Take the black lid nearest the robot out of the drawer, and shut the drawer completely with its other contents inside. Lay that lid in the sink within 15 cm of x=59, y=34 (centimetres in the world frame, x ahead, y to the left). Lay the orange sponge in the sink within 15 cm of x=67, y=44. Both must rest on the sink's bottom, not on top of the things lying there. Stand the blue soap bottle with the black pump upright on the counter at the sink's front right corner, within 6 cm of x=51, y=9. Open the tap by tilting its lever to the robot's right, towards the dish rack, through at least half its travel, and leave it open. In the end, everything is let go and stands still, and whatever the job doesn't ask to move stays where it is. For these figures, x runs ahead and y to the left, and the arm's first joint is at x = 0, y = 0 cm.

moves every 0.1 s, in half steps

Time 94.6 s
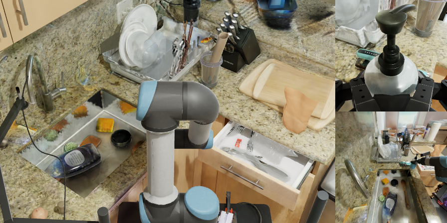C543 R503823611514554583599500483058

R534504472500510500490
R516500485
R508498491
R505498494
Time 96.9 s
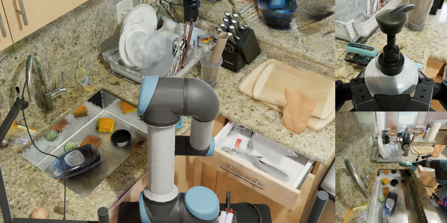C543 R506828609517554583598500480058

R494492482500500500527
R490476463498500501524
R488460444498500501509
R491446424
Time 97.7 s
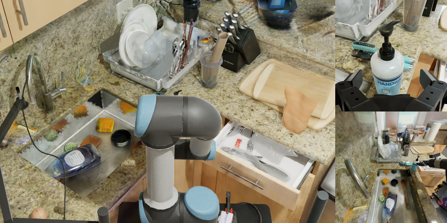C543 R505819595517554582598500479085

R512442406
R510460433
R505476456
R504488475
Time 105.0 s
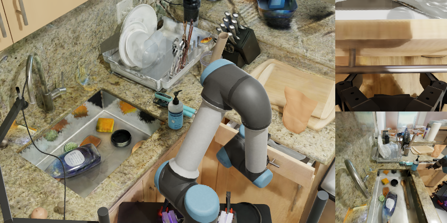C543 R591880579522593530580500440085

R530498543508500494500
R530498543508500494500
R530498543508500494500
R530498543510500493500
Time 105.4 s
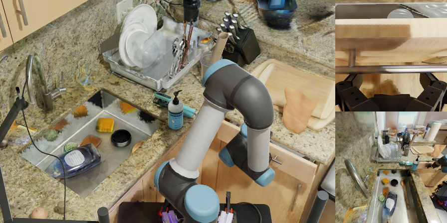C543 R595880584524591533580501440085

R530498543510500493500
R530498543508500491500
R530498543508500491500
R530498543508500494500
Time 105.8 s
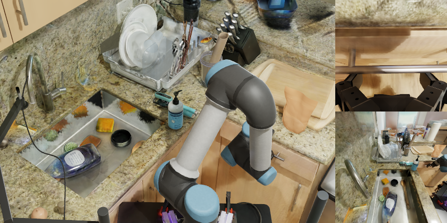C543 R598880588526590536580500440085

R528498541508500494500
R526498538508498494500
R524498535506498495500
R516498528506500495500
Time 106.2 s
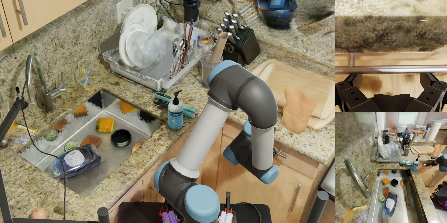C543 R601880593528588538580500440085

R511498522
R506498515
R503498510
R494490499
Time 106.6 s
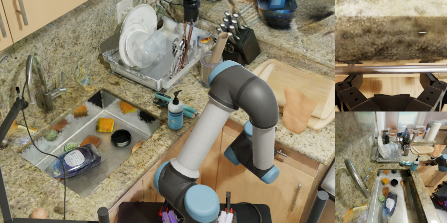C543 R603880594529587539580500440085

R487482490
R469460466
R454442442
R439426421
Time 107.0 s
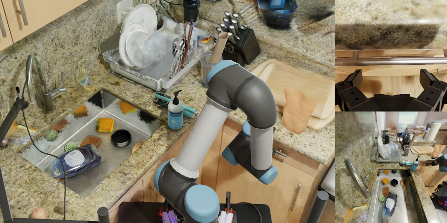C543 R600878592529587539580500440085

R429416405
R433420410
R439430418
R455450444
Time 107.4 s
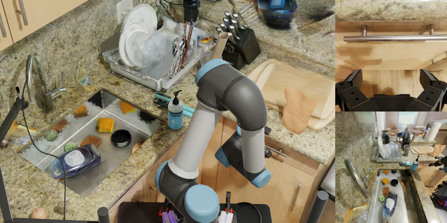C543 R592868581530587540580500440085

R471468464
R483482480
R492490489
R496494495
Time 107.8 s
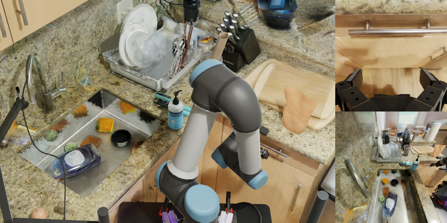C543 R589865577530587540580500440085

R499496498
hold
hold
hold
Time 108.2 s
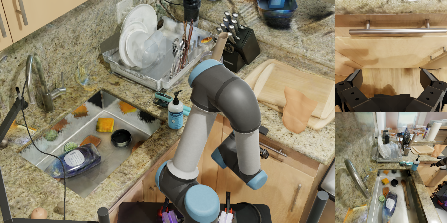C543 R589864577530587540580500440085

hold
hold
hold
hold
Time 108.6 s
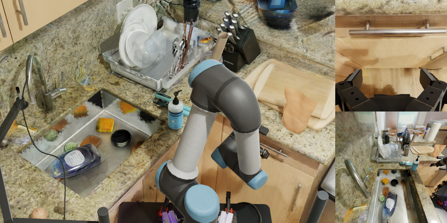C543 R589864577530587540580500440085

hold
hold
hold
hold
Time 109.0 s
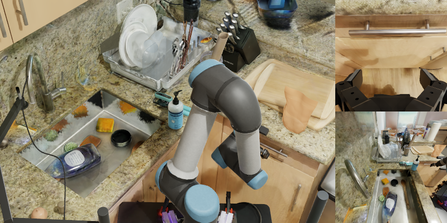C543 R589865577530587540580500440085

hold
hold
hold
hold
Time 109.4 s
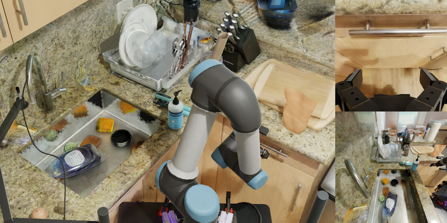C543 R589865577530587540580500440085

done
